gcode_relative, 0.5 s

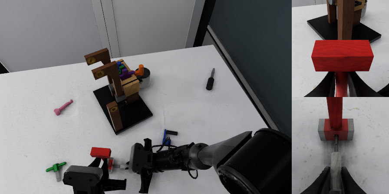R 245 -26 21, 19 73 -66, 97 -24 1, 11. L 254 47 112, 90 -23 -37, -25 -97 1, 16. Camera 81 -54 646, 57 -9 -81, -16 -99 0

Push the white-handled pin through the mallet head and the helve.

T1 G91 G1 X1.1 Y6.0 Z0.2 A0.0 B0.0 C0.0 S0.0
T2 G91 G1 X0.0 Y0.0 Z0.0 A0.0 B0.0 C0.0 S0.0
